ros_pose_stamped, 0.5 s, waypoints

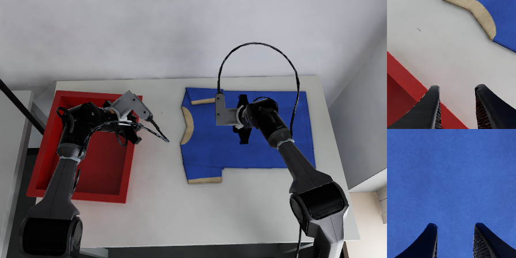R 455 -123 111, 28 12 -95, 96 0 29, 28. L 415 180 192, 35 -39 -85, -77 -64 -3, 27. Camera 12 17 1035, 42 0 -91, 0 -100 0
right_pose: {position: {x: 0.4553, y: -0.1226, z: 0.1105}, orientation: {x: 0.691, y: 0.706, z: 0.143, w: 0.061}}
right_gripper: {position: 0.0278}
left_pose: {position: {x: 0.4149, y: 0.1802, z: 0.1917}, orientation: {x: 0.870, y: -0.413, z: 0.249, w: 0.103}}
left_gripper: {position: 0.0275}

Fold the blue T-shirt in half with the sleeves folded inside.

right_pose: {position: {x: 0.3869, y: -0.0805, z: 0.0798}, orientation: {x: 0.688, y: 0.723, z: 0.062, w: 0.017}}
right_gripper: {position: 0.0279}
left_pose: {position: {x: 0.3790, y: 0.1922, z: 0.1956}, orientation: {x: 0.898, y: -0.254, z: 0.261, w: 0.245}}
left_gripper: {position: 0.0278}
